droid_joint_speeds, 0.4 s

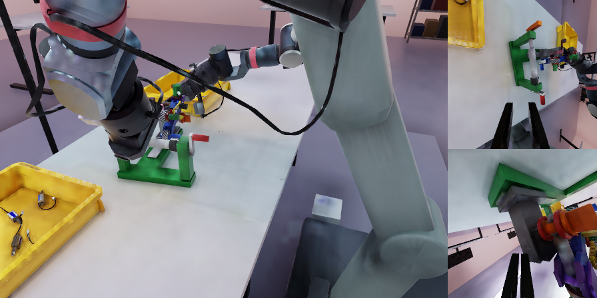R joints -35 -31 9 -67 -106 50 22, 457 -120 121, 47 81 -36, -73 58 35, 0. L joints -38 111 -56 -127 132 17 89, 279 248 216, 26 -55 -79, 1 -82 58, 21. Camera -87 676 538, 33 -77 -54, -92 -39 -1

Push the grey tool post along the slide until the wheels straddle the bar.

[0.04, 0.07, 0.12, -0.18, 0.13, -0.17, 0.16, 1.00, 0.00, 0.00, 0.00, 0.00, 0.00, 0.00, 0.00, 0.55]
